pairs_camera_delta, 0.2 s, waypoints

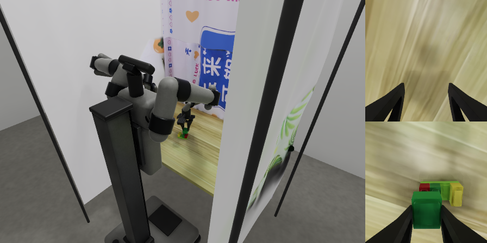R 20 48 1412, -2 91 42, -94 -16 30, 31. L -160 -73 1497, 16 84 52, -31 54 -78, 50. Camera 912, 0 -83 -56

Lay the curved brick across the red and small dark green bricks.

R: position x=-1 y=+0 z=+3 rotation rx=+0.0 ry=-0.2 rz=+0.1 grip=-5 | L: position x=+0 y=+0 z=+0 rotation rx=+0.0 ry=-0.1 rz=+0.0 grip=+2
